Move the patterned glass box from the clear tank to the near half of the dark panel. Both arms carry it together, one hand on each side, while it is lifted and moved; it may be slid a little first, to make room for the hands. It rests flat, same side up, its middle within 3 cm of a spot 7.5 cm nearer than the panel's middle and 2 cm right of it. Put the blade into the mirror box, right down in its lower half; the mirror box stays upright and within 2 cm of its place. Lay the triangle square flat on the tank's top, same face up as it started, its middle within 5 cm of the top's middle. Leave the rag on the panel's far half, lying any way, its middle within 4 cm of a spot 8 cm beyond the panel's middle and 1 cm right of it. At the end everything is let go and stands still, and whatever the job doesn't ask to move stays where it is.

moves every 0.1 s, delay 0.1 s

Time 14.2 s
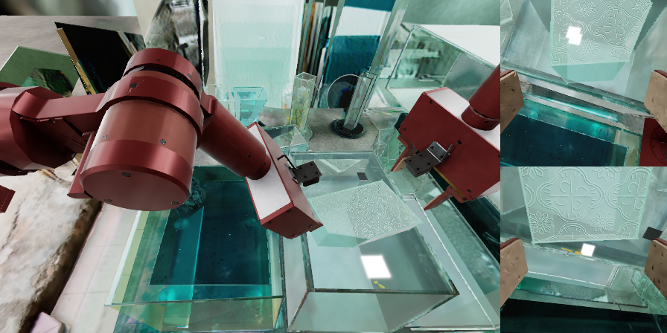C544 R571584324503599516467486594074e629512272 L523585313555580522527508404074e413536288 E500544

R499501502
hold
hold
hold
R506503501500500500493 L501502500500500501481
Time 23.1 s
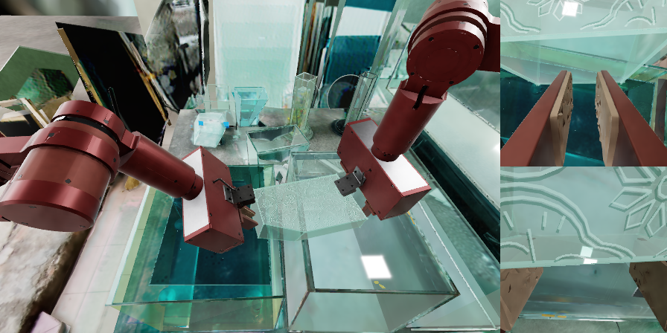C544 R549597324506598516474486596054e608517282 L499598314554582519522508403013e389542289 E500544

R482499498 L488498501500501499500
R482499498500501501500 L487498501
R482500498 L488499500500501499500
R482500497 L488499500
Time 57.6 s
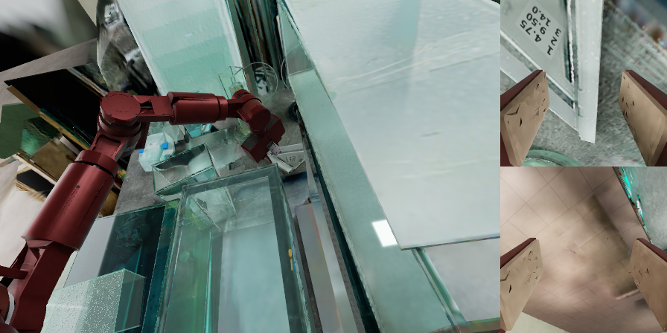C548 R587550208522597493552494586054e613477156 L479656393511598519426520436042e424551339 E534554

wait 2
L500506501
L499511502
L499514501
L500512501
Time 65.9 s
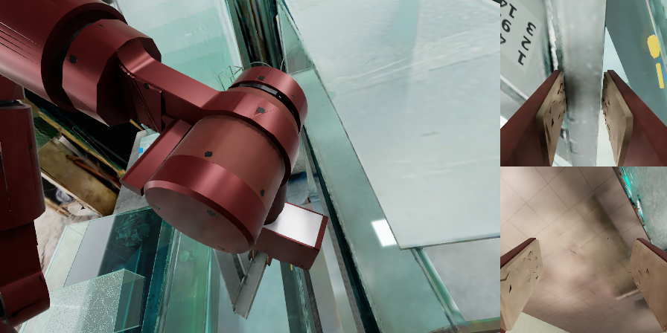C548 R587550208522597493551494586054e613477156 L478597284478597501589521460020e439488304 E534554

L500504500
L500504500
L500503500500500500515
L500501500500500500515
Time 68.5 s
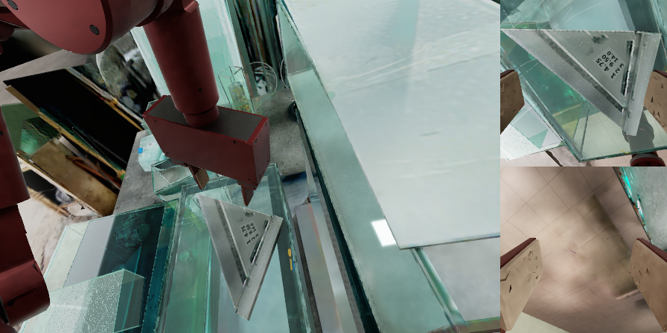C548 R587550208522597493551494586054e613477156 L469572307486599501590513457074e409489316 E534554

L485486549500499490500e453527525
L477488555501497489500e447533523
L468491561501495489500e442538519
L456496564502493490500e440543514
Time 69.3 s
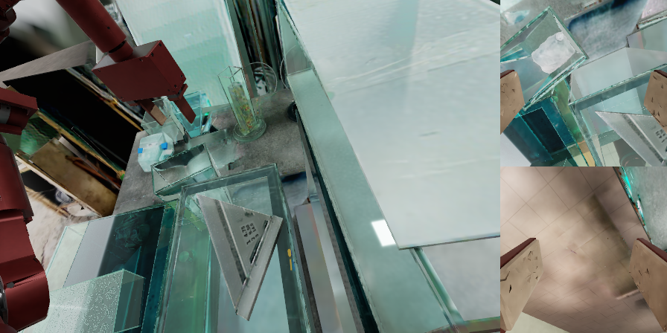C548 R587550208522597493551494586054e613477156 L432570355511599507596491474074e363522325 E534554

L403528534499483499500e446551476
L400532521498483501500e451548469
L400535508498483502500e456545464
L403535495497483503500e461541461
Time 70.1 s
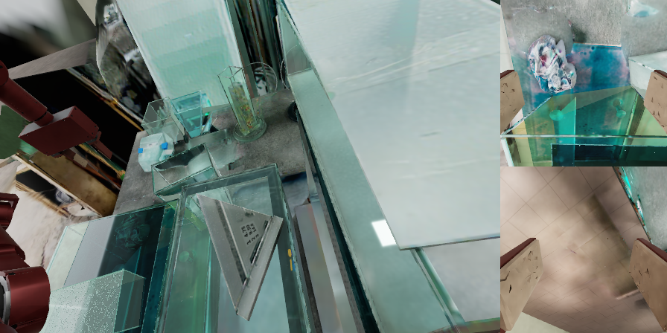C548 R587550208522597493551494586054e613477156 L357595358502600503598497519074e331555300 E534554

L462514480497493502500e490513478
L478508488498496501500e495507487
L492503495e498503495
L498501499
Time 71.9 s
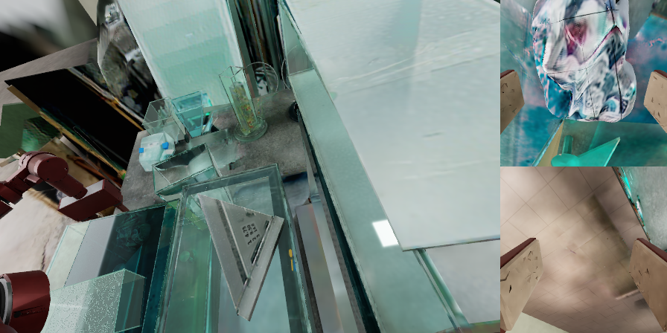C548 R586551207522597493552494585054e612479155 L346646346500600500594500534074e323569279 E534554

hold
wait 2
L500506500
L500512500
L500514499
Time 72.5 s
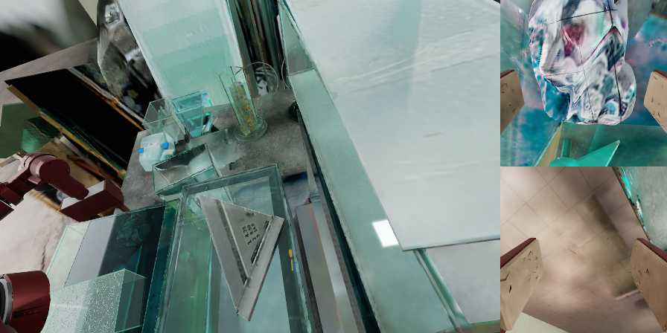C548 R586551207522597493552494585054e612479155 L347648346501600501594499534074e323569279 E534554

L500509500
L500509500
L500512500
L500510500
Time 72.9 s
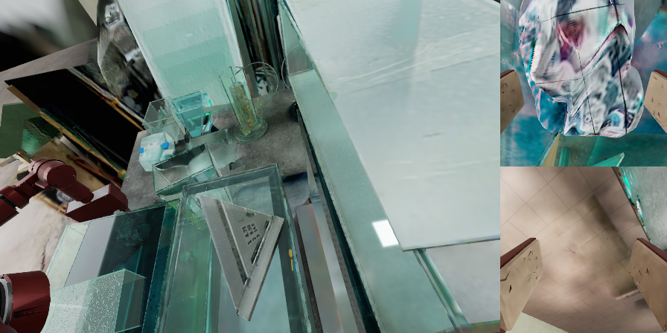C548 R586551207522597493552494585054e612479155 L347653346501600501594499534074e323569279 E534554

L500510500
L500511500
L500510500
L500509500
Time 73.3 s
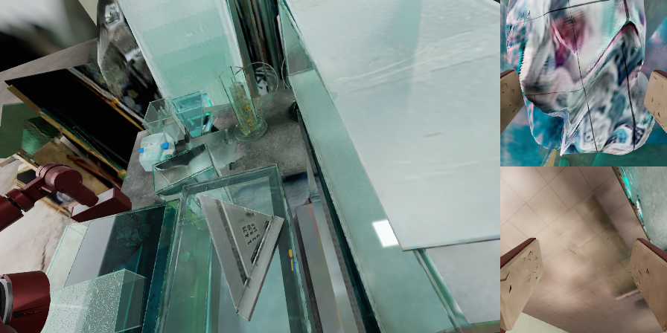C548 R587550208522597493551494586054e613477156 L346656344501600500594499535074e323568278 E534554

L500507500
L500506500
L500505500
L500505501
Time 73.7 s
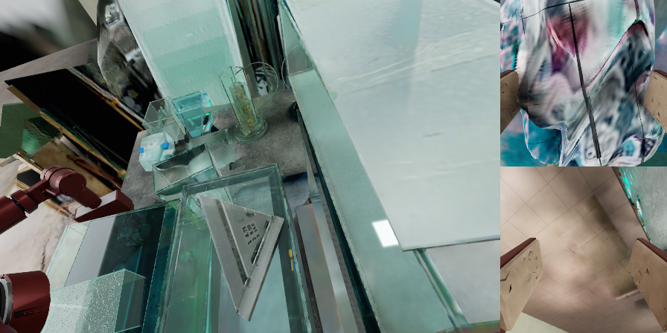C548 R586551207522597493552494585054e612479155 L347660346500600501594499534074e324569280 E534554

L500503500500500500460
L500501500500500500460
L500501500500500500460
L500501499499500500460
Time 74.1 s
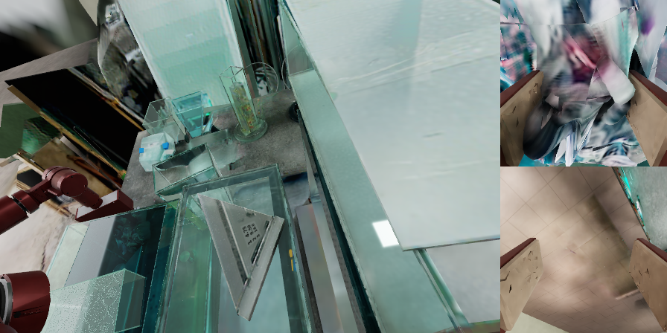C548 R586551207522597493552494585054e612479155 L347659347500600501594500533034e324570281 E534554

L499501497499500500467
L500499498500500500470
L500500500500500500500 B500500500
L500500500
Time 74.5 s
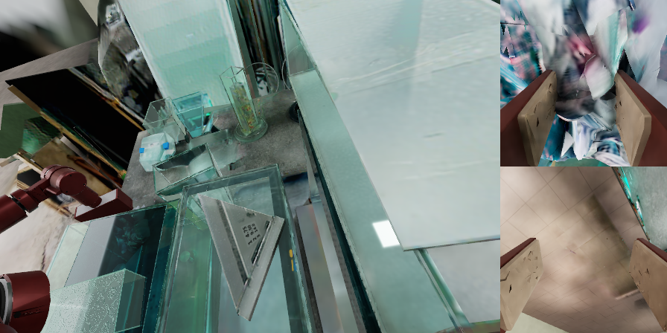C548 R587551207522597493552494585054e612479155 L347659347500600502594499533030e324570281 E534554

L500502498499500500514
hold
L500501499500500500494
L499500499500500500484
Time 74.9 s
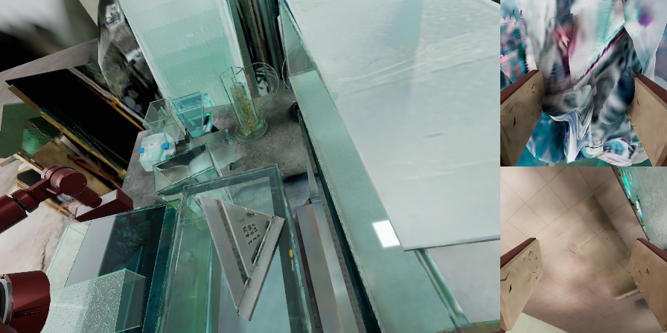C548 R587551207522597493552494585054e612479155 L347659347500600501594499533037e324570281 E534554

L500500499500500500493
hold
hold
hold
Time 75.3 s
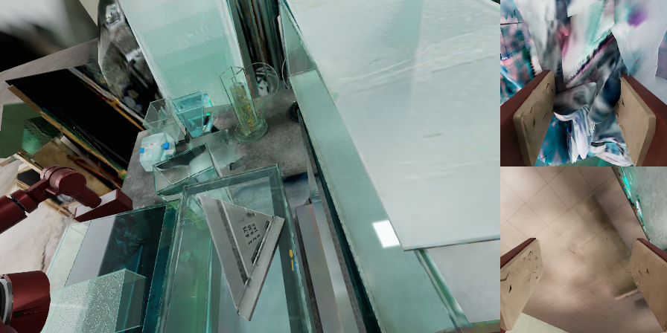C548 R587551207522597493552494585054e612479155 L347659347500600501594499533033e324570281 E534554

hold
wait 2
L500501500500500500468
L500501500500500500468
L500501500499500500471
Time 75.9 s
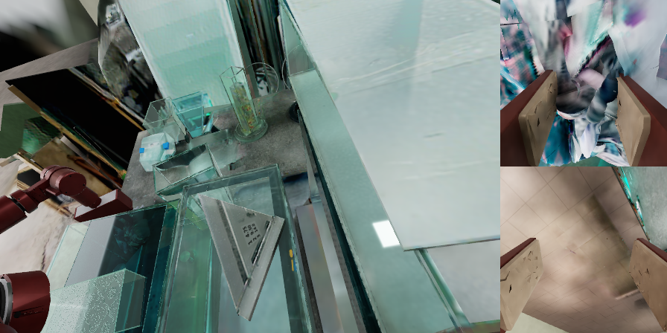C548 R587551207522597493552494585054e612479155 L347659347500600502594499533030e324570281 E534554

L500501500499500500471
L500500499500500500471
L500488503
L499477508
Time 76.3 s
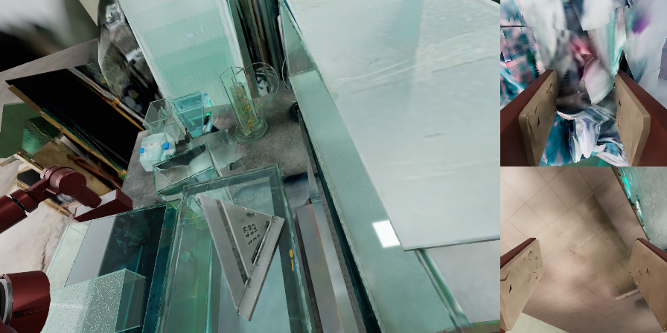C548 R587551207522597493552494585054e612479155 L346658347500600501594500533030e324569281 E534554

L500465512
L500457514
L501453513500499500490
L502451512
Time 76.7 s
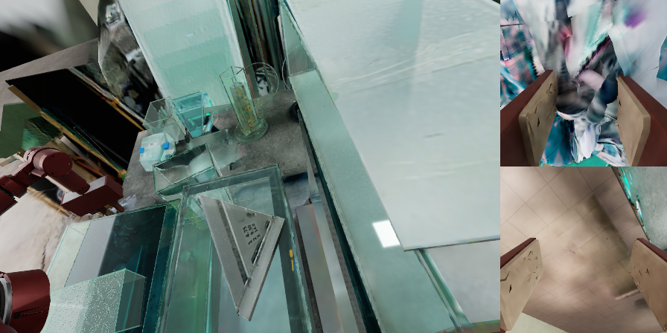C548 R587551207522597493552494585054e612479155 L346643351500600500594500533030e324568283 E534554

L503450509500492500490
L505450506500484500490
L506450504500483500490
L507451502500484500490
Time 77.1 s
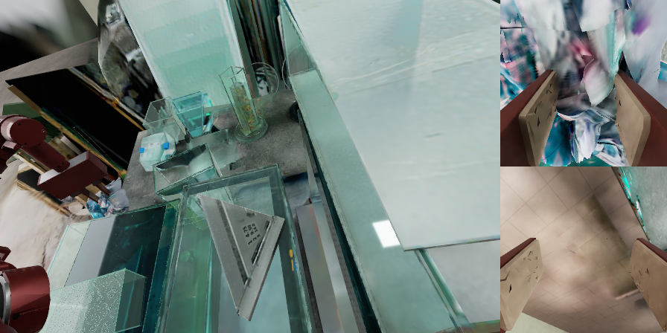C548 R587551207522597493552494585054e612479155 L348619354500600500586500551030e326565290 E534554

L509451499500484499490
L511451498500484499490
L513456495500484500490
L515460491500484500490
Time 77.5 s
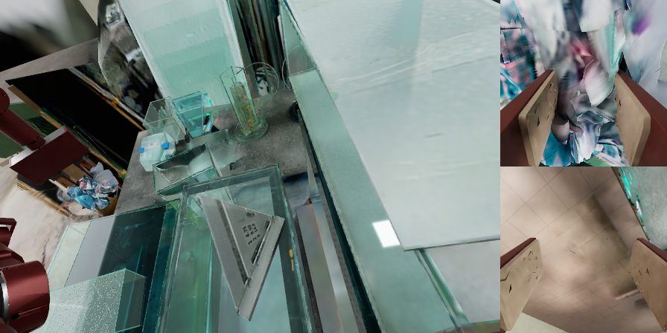C548 R587551207522597493552494585054e612479155 L352599353500600500570500572030e329562297 E534554

L518463488500484500490
L520464486500484500490
L518470487500487500490
L516476489500489500490
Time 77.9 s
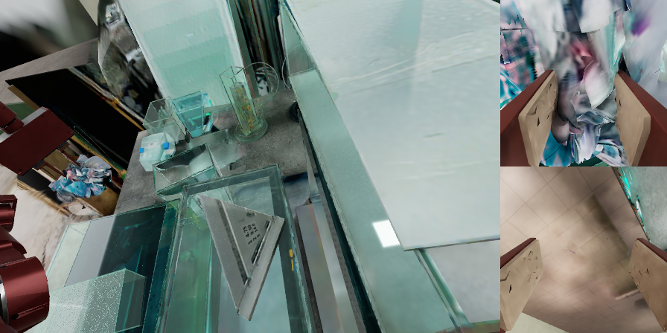C548 R587551207522597493552494585054e612479155 L359584347500600499551500586030e331558302 E534554

L509487494500494500490
L502497499
hold
hold
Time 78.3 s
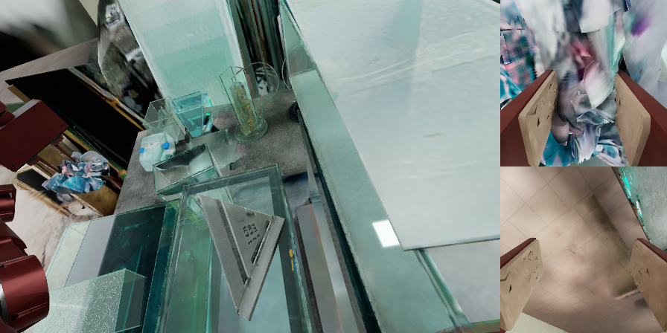C548 R587551207522597493552494585054e612479155 L362581346500600500546500589030e332556303 E534554

L503501498e500500500
L509505493498498499490e499501499
L517510486495496497490e498501497
L524513479493495496490e497501495
L528515471491494496490e497501494
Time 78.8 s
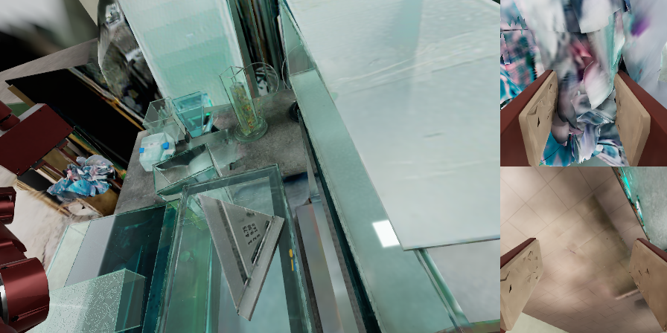C548 R587551207522597493552494585054e612479155 L368584340504600494541504591030e331557302 E534554

L530516464489493497490e496501493
L530515459487492497490e496500493
L527513456486492498490e496500493
L523510456486493500490e496499493
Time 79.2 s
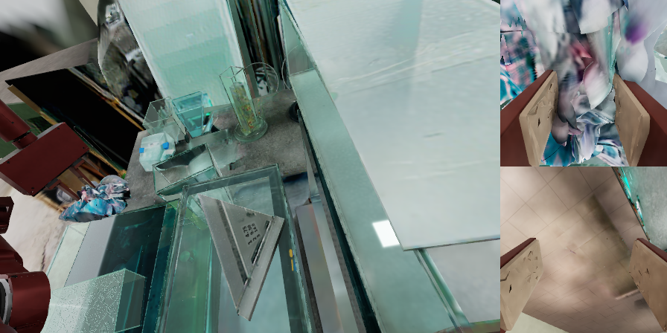C548 R587551207522597493552494585054e612479155 L381590323510597478529519594029e330557299 E534554

L518507460487494500490e497499494
L513505468490495501490e497499495
L507502481494497501490e498499497
L502501493e499499499
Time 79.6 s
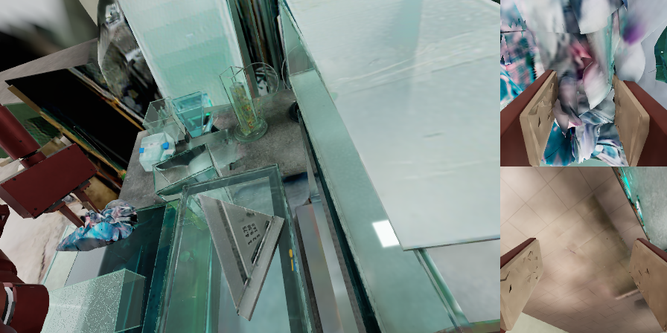C548 R587551207522597493552494585054e612479155 L386592310511593465522532592029e329557298 E534554

hold
hold
hold
hold
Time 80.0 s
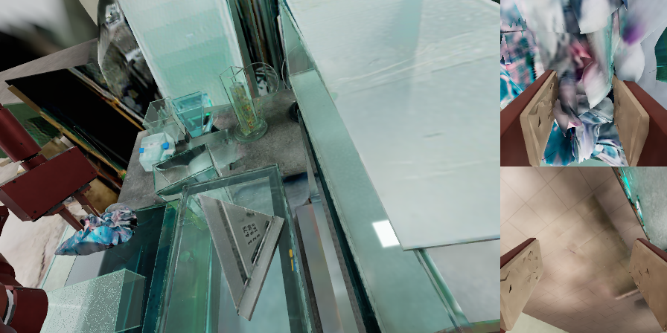C548 R587551207522597493552494585054e612479155 L386592309511593464522533592029e328557297 E534554

L501506500
L500512500
L500513500
L500512500
L500509500
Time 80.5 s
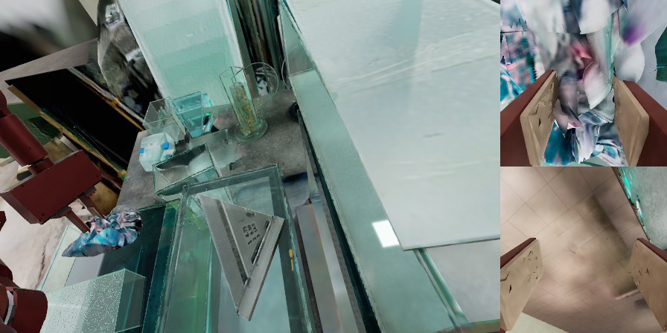C548 R587551207522597493552494585054e612479155 L387596310512593465522532592029e327557295 E534554

L499506500
L500506500
L500506500
L500503499500500500540
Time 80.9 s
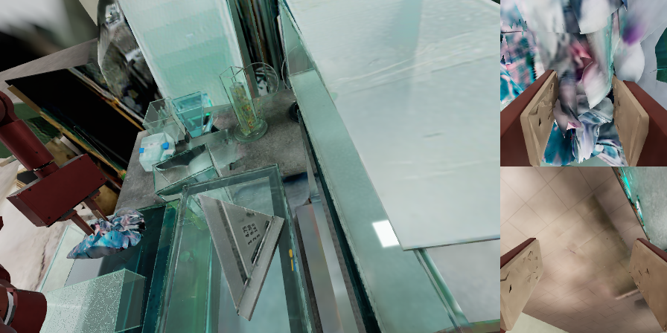C548 R587551207522597493552494585054e612479155 L387599310512593465522532592029e327557294 E534554

L500501500500500500540
L500501500500500500532
L500500500500500500506
hold
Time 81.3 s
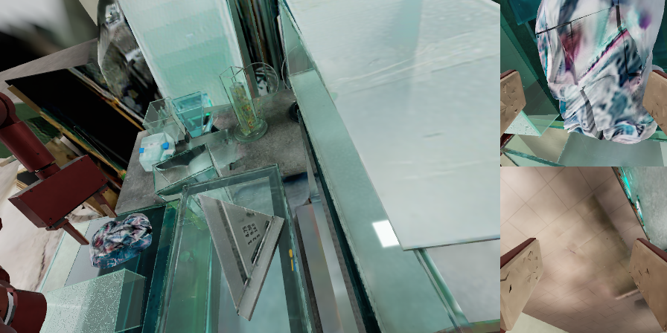C548 R587551207522597493552494585054e612479155 L387599310512593465522532592074e327557294 E534554

hold
hold
hold
L497489508
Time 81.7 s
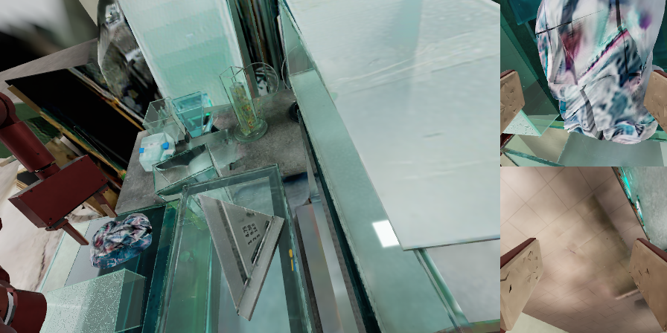C548 R587551207522597493552494585054e612479155 L387599310512593465522532592074e327556295 E534554

L494478516
L493467523
L492461527
L493465524
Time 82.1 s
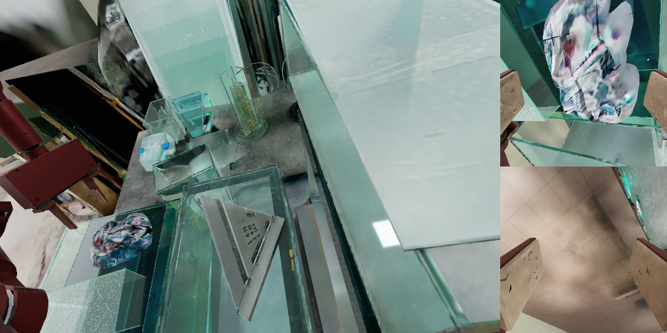C548 R587551207522597493552494585054e612479155 L383587318511593464522533592074e331556302 E534554

L495471520
L498485511
L500496503
hold
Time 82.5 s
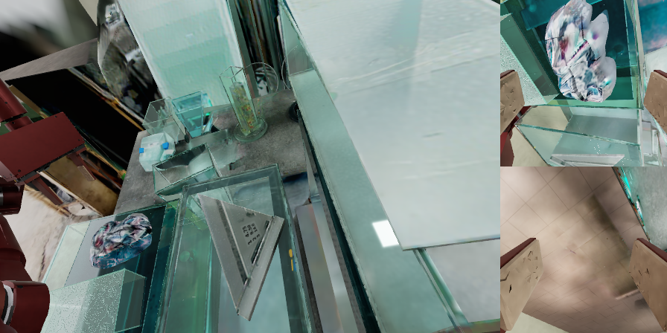C548 R587551207522597493552494585054e612479155 L382579324511593464522533592074e335554309 E534554

hold
hold
hold
hold
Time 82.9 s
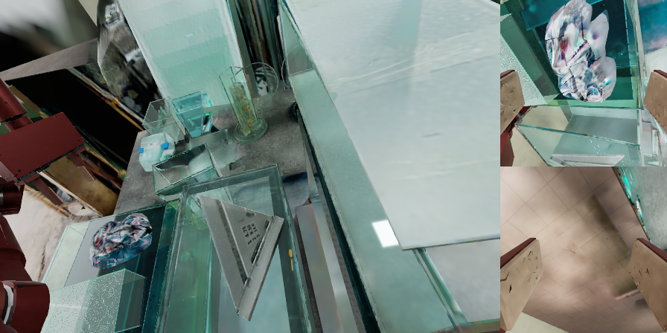C548 R587551207522597493552494585054e612479155 L382579324511593464522533592074e335554309 E534554

hold
hold
hold
hold
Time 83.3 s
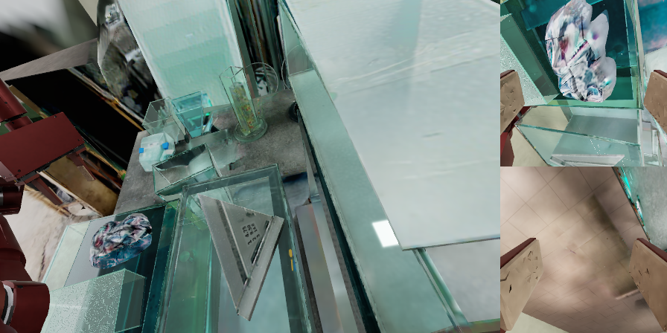C548 R587551207522597493552494585054e612479155 L382579324511593464522533592074e335554309 E534554

hold
hold
hold
hold
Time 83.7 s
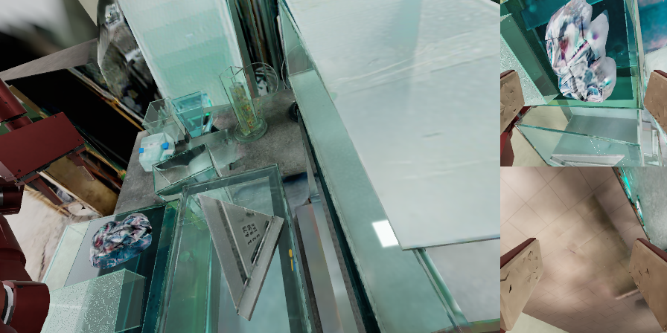C548 R587551207522597493552494585054e612479155 L382579324511593464522533592074e335554309 E534554

done
